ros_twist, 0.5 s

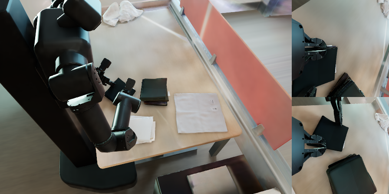R 188 112 36, 14 55 -82, 82 -53 -21, 14. L 118 271 38, 45 30 -84, 61 -79 4, 11. Camera 116 -663 1122, 15 57 -81, 97 -25 0

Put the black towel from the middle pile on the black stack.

right_twist: {linear: {x: 0.013, y: -0.005, z: 0.202}, angular: {x: -0.01, y: 0.01, z: -0.07}}
right_gripper: {position: 0.000}
left_twist: {linear: {x: 0.026, y: -0.007, z: 0.201}, angular: {x: 0.00, y: 0.00, z: -0.05}}
left_gripper: {position: 0.000}
